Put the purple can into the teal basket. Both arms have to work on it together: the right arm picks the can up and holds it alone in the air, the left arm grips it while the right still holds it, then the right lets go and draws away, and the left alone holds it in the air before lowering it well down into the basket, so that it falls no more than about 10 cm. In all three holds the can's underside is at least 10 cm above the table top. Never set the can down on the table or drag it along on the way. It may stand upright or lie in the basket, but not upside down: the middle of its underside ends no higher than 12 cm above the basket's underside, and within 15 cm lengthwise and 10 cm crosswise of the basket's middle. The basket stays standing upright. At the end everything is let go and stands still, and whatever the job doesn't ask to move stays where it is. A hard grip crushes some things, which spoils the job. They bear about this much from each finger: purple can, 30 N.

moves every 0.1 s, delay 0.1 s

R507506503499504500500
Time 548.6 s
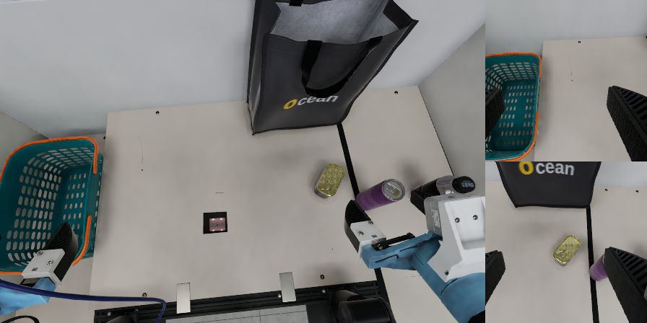C570 R557605270492567574599496515096 L416600256491561579600504508096

R513512505497508500500
R529526510494516501500
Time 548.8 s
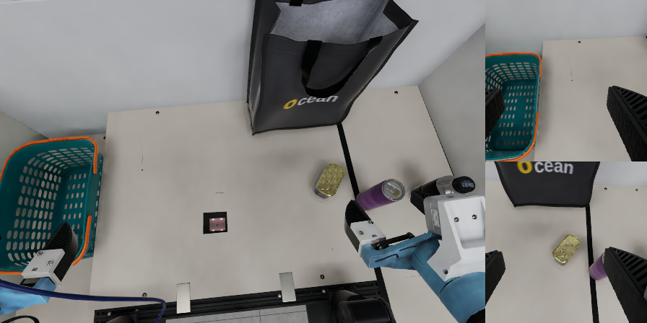C570 R558607270494569572599496512096 L416600256491561579600504508096

R543537515492524502500
R553549515490527502500
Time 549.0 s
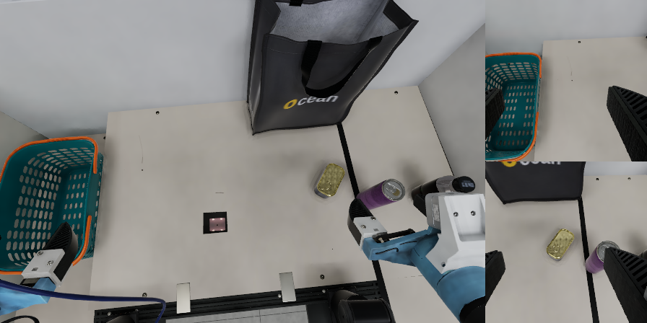C570 R563611271500571570600497503096 L416600256491561579600504508096

R554555514489527504500
R547556512489522504500
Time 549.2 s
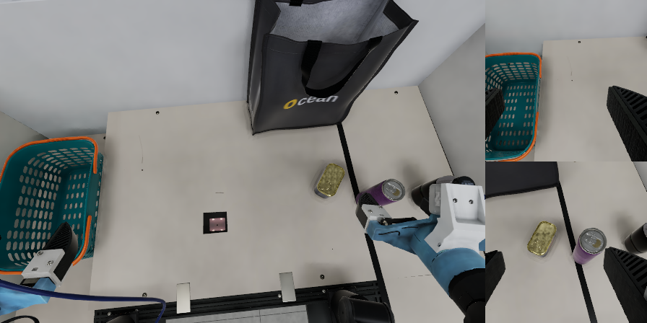C570 R572620273511576564599497487096 L416600256491561579600504508096

R538554511490518504500
R524541511493510503500
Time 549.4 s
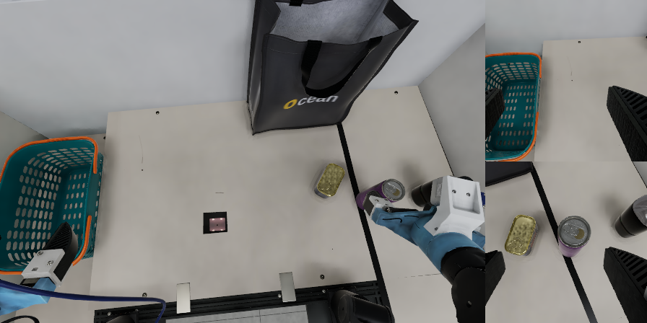C570 R580632275517582554596498472096 L416600256491561579600504508096

R514528510496506502500
R508514508499503501500
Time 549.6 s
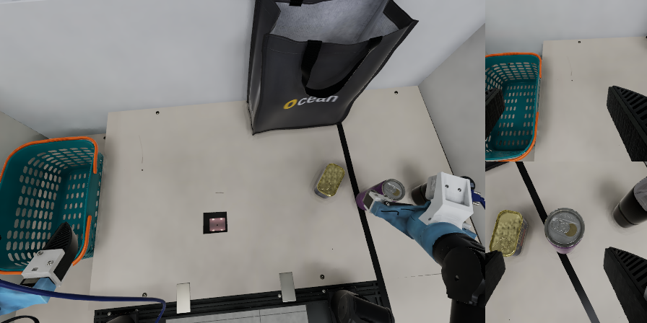C570 R583639276517585550595499468096 L416600256491561579600504508096

R505505505
R503500503
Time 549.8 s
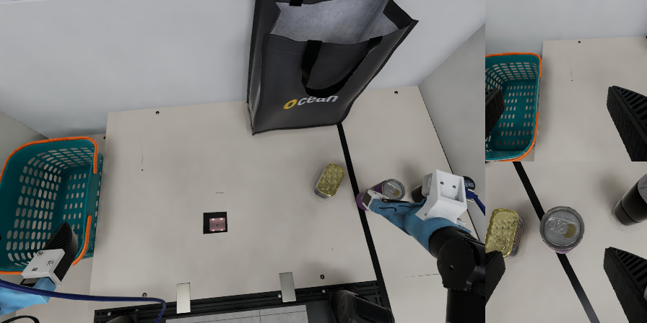C570 R583640277517585549595499468096 L416600256491561579600504508096

R502499503
R502500503
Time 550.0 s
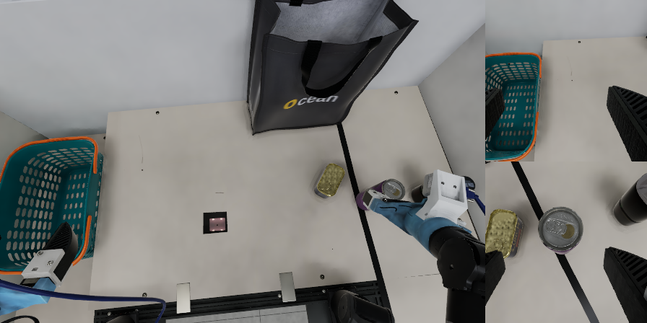C570 R583640277518585549595499467096 L416600256491561579600504508096

R502500503
R502500503
R501500501
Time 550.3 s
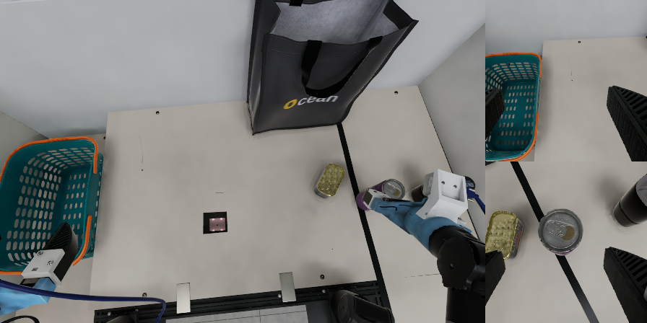C570 R584640277518585550595499467096 L416600256491561579600504508096

hold
hold
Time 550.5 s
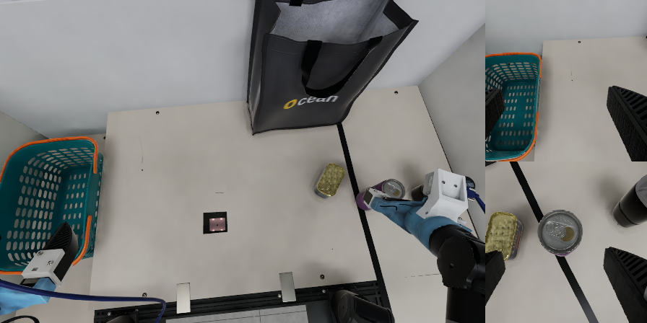C570 R584640277518585550594499467096 L416600256491561579600504508096

hold
R502507503500500500494
R504513507500500500494
R509528514500501500488
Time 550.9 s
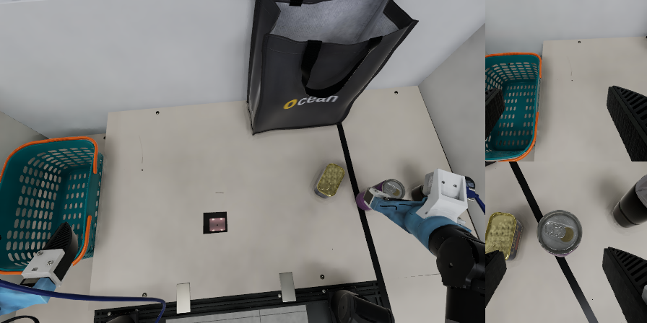C570 R584641278518585550594499467091 L416600256491561579600504508096

R511539520500501500488
R510540522500500499488
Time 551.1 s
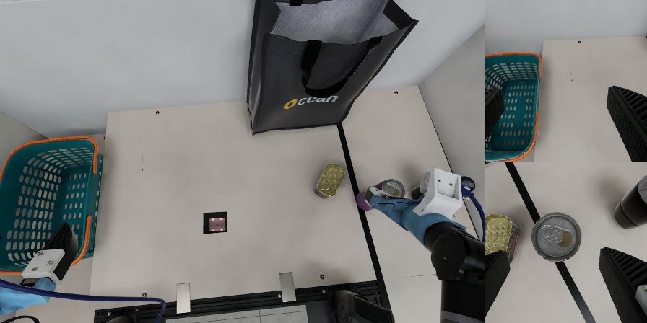C570 R586646280519585550594499466084 L416600256491561579600504508096

R509536522501500499488
R506523517501500499492
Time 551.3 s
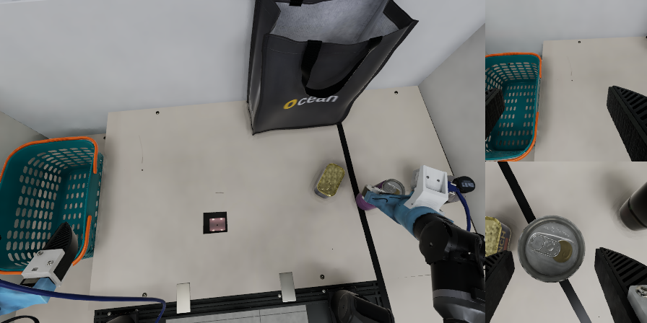C570 R588655284518586548594499465073 L416600256491561579600504508096

R504514512
R501506507501499500488
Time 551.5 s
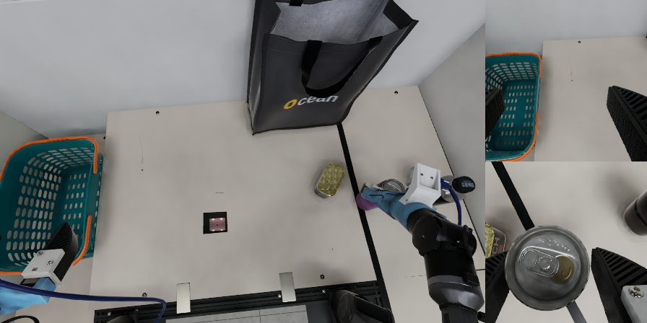C570 R589658286519586548593500464070 L416600256491561579600504508096

R500502504501499499494
R499501502500499499488
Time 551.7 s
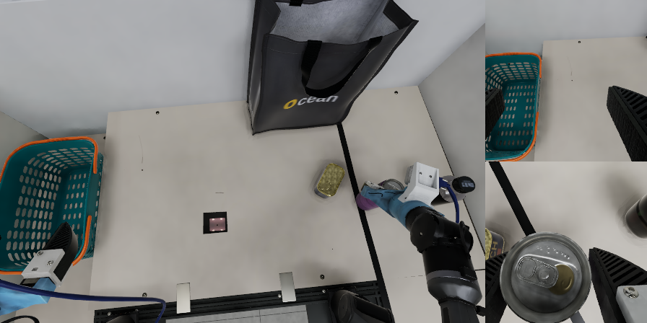C570 R589659287519585549593500464064 L416600256491561579600504508096

R499500501500499500488
R499500500500499500488
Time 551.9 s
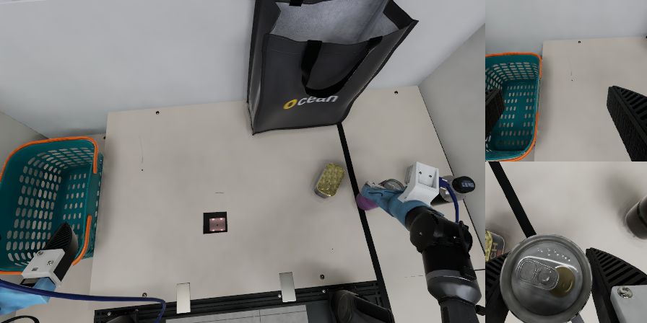C570 R589659287519585549593500464058 L416600256491561579600504508096

R499500500500499499488
R499500500500499500494
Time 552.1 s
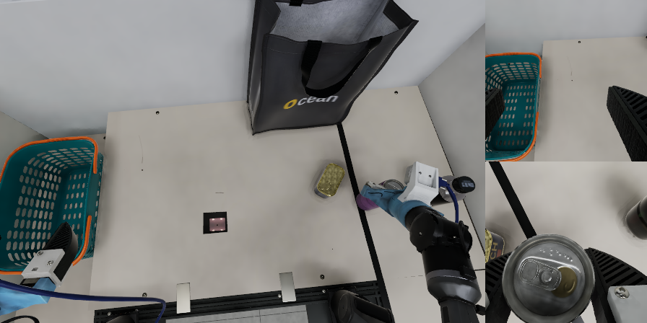C570 R589659287519585549593500464056 L416600256491561579600504508096

R499492501500499500494
R500483503500499500494
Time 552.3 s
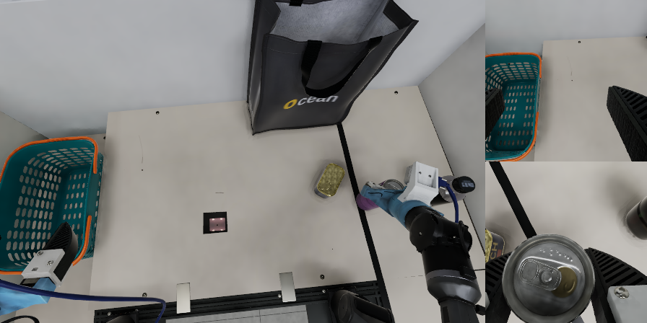C570 R589659287519585549594499465056 L416600256491561579600504508096

R494461507501499502504
R489443511503499504500
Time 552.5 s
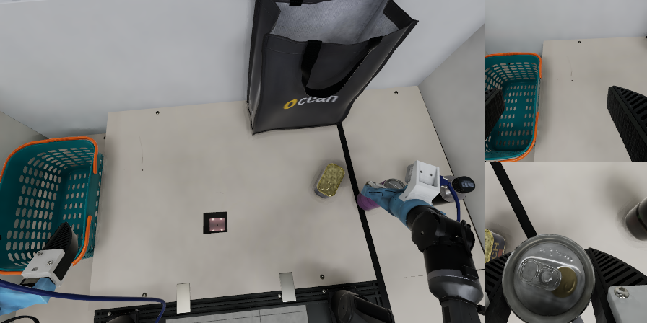C570 R589657288519585549594499465056 L416600256491561579600504508096

R473435515506498509500
R459436518507497513500
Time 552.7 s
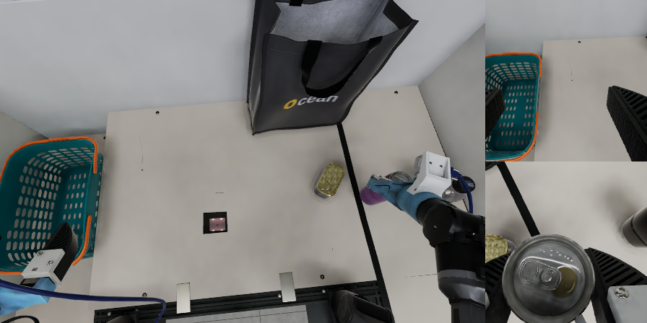C570 R588647290517585550594502466056 L416600256491561579600504508096

R443448520508496518500 L504500504499504502500
R434458522508495521500 L509501508499508503500
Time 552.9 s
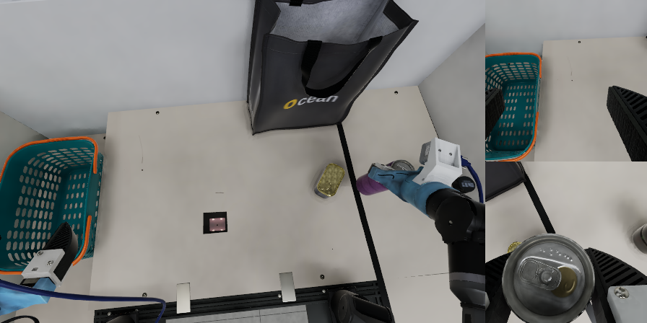C570 R579635295507583556594512469056 L416600256491561579600505508096

R428470520506494524500 L521502518498517508500
R425476519505494525500 L532503527497525511500
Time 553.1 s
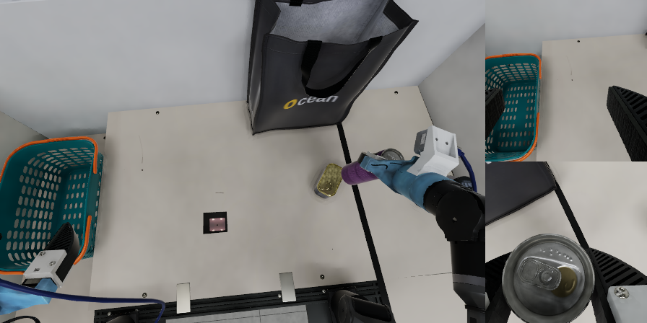C570 R570631298499581559594522472056 L417600256493561579600507504096

R423481515502494526500 L541502533498531513500
R421482511501494527500 L544501534499534514500
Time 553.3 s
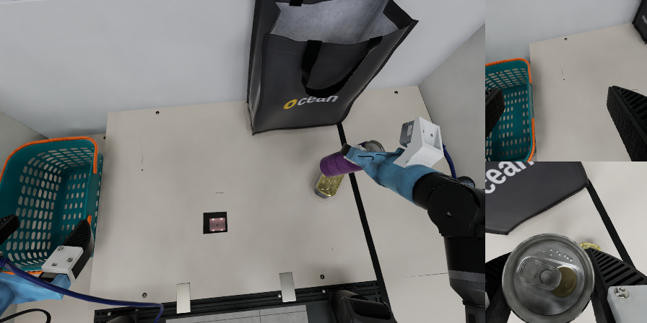C570 R555628302482578560590538477056 L423602262502564577598515485096

R421481507500494528500 L550503532500535514500
R421480505499495528500 L555504530501536513500
